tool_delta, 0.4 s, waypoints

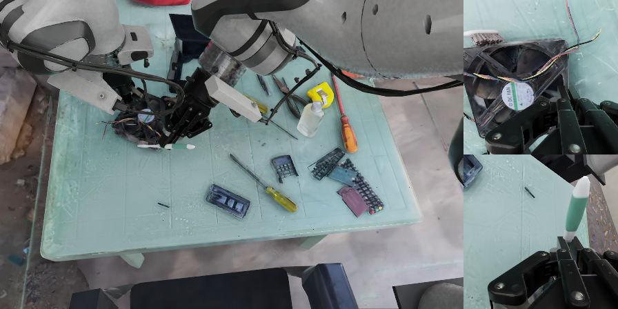R -92 614 315, -56 58 -59, -68 -73 -6, 11. L -204 662 433, -1 100 0, -89 -1 45, 7. Camera 704, 6 90 43, 100 -7 0

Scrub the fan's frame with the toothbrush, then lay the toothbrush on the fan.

R497497498501501500489 L500499501500500500493
